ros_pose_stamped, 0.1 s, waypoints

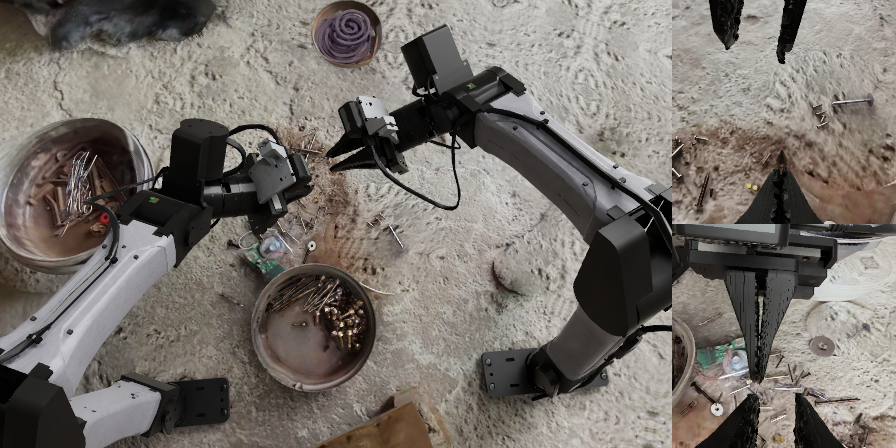R 330 5 177, -19 90 -40, 97 22 3, 20. L 302 58 132, 18 -79 -58, -96 -26 6, 3. Camera 85 27 794, 24 -2 -97, -9 -100 0
right_pose: {position: {x: 0.3299, y: 0.0051, z: 0.1769}, orientation: {x: -0.515, y: -0.658, z: -0.352, w: 0.421}}
right_gripper: {position: 0.0198}
left_pose: {position: {x: 0.3022, y: 0.0579, z: 0.1321}, orientation: {x: 0.715, y: -0.529, z: 0.347, w: 0.297}}
left_gripper: {position: 0.0026}

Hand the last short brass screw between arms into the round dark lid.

right_pose: {position: {x: 0.3241, y: 0.0123, z: 0.1619}, orientation: {x: -0.516, y: -0.650, z: -0.340, w: 0.442}}
right_gripper: {position: 0.0202}
left_pose: {position: {x: 0.3087, y: 0.0581, z: 0.1352}, orientation: {x: 0.697, y: -0.537, z: 0.369, w: 0.298}}
left_gripper: {position: 0.0000}
